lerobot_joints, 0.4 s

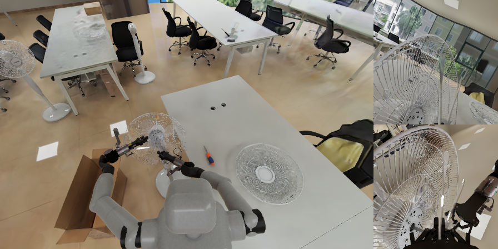R joints 49 -5 -91 -28 -78 26 -40, 552 190 117, 51 85 16, -78 37 51, 2. L joints -57 47 63 -42 -85 11 -68, 603 255 245, 50 -87 -1, -76 -44 47, 2. Camera -107 5 1189, 65 -3 -76, -9 -100 -3
{"right_j1.pos": 49.2, "right_j2.pos": -5.4, "right_j3.pos": -91.4, "right_j4.pos": -27.8, "right_j5.pos": -77.7, "right_j6.pos": 26.5, "right_j7.pos": -40.2, "right_grip.pos": 3, "left_j1.pos": -56.6, "left_j2.pos": 47.3, "left_j3.pos": 63.3, "left_j4.pos": -42.4, "left_j5.pos": -84.8, "left_j6.pos": 11.2, "left_j7.pos": -67.5, "left_grip.pos": 3}

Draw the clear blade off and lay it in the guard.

{"right_j1.pos": 49.5, "right_j2.pos": 3.0, "right_j3.pos": -93.9, "right_j4.pos": -45.1, "right_j5.pos": -80.5, "right_j6.pos": 29.8, "right_j7.pos": -30.8, "right_grip.pos": 0, "left_j1.pos": -52.8, "left_j2.pos": 54.9, "left_j3.pos": 61.8, "left_j4.pos": -54.8, "left_j5.pos": -87.7, "left_j6.pos": 11.4, "left_j7.pos": -63.1, "left_grip.pos": 0}
